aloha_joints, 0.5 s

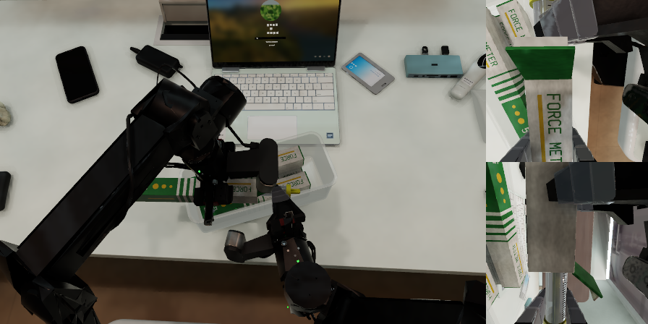R joints 68 98 35 65 52 -92, 282 8 175, 97 26 0, 0 0 100, 17. L joints -33 105 106 -86 8 56, 286 97 182, -1 -17 -99, -100 -2 2, 32. Camera 3 4 850, 45 9 -89, 5 -100 -7
[-0.579, 1.825, 1.854, -1.509, 0.136, 0.980, 0.36, 1.191, 1.711, 0.616, 1.140, 0.907, -1.603, 0.20]

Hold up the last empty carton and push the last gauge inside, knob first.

[-0.579, 1.825, 1.855, -1.509, 0.136, 0.980, 0.31, 1.207, 1.754, 0.657, 1.141, 0.928, -1.611, 0.36]
